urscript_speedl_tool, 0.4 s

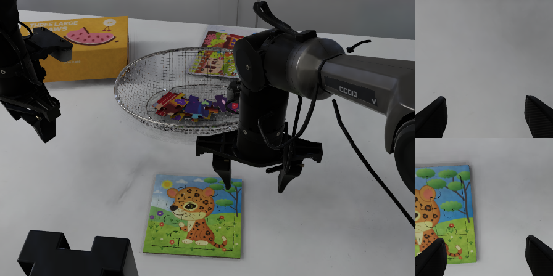R 68 531 400, 0 100 0, 100 0 -8, 70. L -273 515 504, 0 100 -1, 76 -1 -65, 69. Camera 616, 0 74 67, 100 0 0

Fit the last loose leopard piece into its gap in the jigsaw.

speedl(in_tool([-0.024, 0.132, -0.022, 0.00, 0.00, 0.00]), a=5) # right
rq_move(76) # right
speedl(in_tool([0.000, 0.000, 0.000, 0.00, 0.00, 0.00]), a=5) # left
rq_move(76) # left
